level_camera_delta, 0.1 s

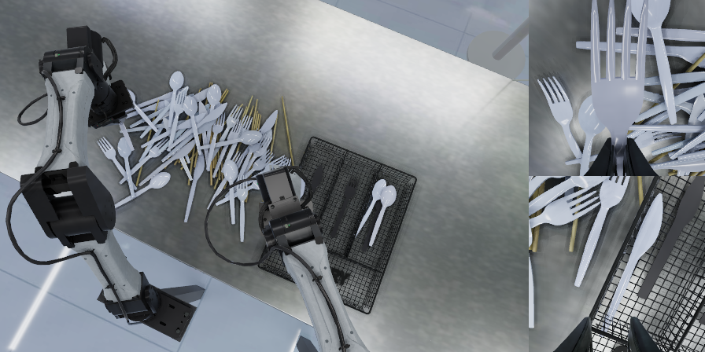R 42 898 131, 1 96 27, 100 -2 4, 25. L -325 902 344, -1 100 0, 90 1 43, 8. Camera 1002, 0 97 23, 100 0 0

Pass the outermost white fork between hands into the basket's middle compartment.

R418475528527488505501 L536475477509488504492
